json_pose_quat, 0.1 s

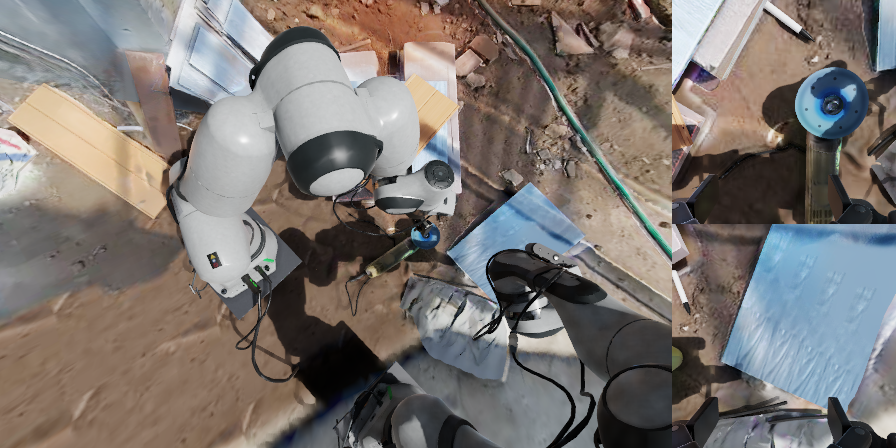R 498 -274 218, 25 15 -96, 33 -94 -6, 89. L 412 53 193, 1 -2 -100, -18 -98 2, 90. Camera 63 17 1199, 17 17 -97, 72 -69 0
{"right": {"position": [0.498, -0.274, 0.218], "rotation": [0.055, -0.976, -0.159, -0.135], "gripper": 0.089}, "left": {"position": [0.412, 0.053, 0.193], "rotation": [0.009, 0.996, -0.091, 0.006], "gripper": 0.090}}

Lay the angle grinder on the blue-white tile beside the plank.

{"right": {"position": [0.499, -0.258, 0.219], "rotation": [0.057, -0.971, -0.185, -0.138]}, "left": {"position": [0.366, -0.001, 0.162], "rotation": [0.004, 0.997, -0.074, 0.010], "gripper": 0.089}}
